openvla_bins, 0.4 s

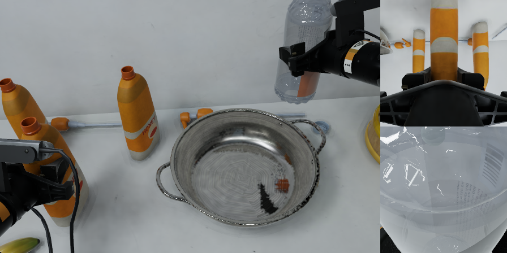R 209 -146 586, -31 -36 88, 93 -29 21, 73. L -230 60 520, 14 -37 92, -99 -5 14, 37. Camera 548, -7 -70 -71

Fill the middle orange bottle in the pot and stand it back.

128 128 128 128 128 128 82 130 141 141 126 128 128 0
